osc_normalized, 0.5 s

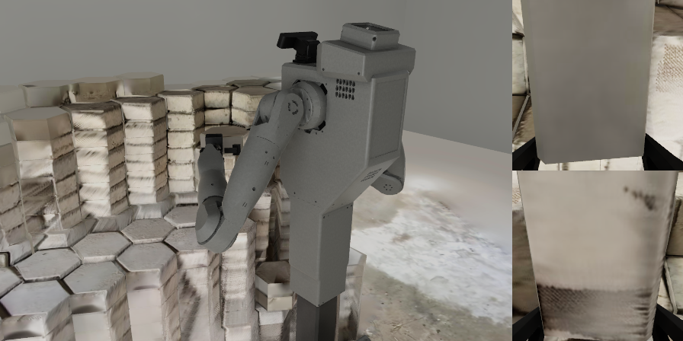R 464 -26 1293, 80 59 -12, 11 6 99, 74. L 459 156 1290, 75 -65 -12, -12 5 -99, 74. Camera -1037 1148 1836, 73 -59 -34, -63 -78 0

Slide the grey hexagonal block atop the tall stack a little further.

[0.043, 0.001, -0.013, 0.000, 0.000, 0.000, 0.28, 0.040, -0.001, -0.005, -0.008, 0.006, -0.006, 0.25]
